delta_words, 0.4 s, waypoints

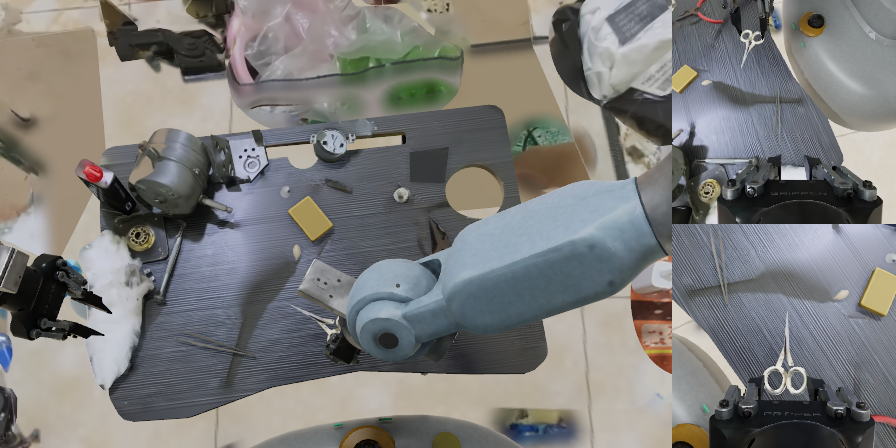R 9 1080 173, -16 98 8, 45 0 89, 46. L -273 965 165, 41 90 -11, -26 0 -97, 25. Camera 1126, 0 96 28, 100 0 0

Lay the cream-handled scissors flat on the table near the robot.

R left 3 down 17 near 14 cw 2 close 12 L right 0 tipaway 0 open 1
